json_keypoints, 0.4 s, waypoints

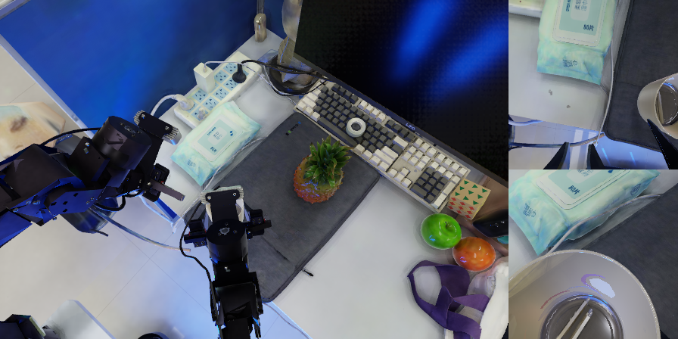R 433 174 96, 54 59 -60, 74 -67 0, 77. L 394 287 211, 48 8 -87, 16 -99 0, 12. Camera 320 15 773, 30 23 -92, 61 -79 1
{"right": {"points": [368.8, 103.8, 168.4, 397.6, 206.9, 95.7, 469.2, 141.7, 96.2]}, "left": {"points": [336.3, 277.4, 315.8, 396.4, 271.3, 210.9, 391.3, 302.4, 210.9]}}

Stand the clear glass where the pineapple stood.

{"right": {"points": [369.3, 104.1, 179.8, 403.1, 205.2, 109.6, 467.1, 147.0, 110.0]}, "left": {"points": [336.4, 277.2, 316.0, 396.4, 271.7, 211.1, 391.4, 301.9, 211.1]}}
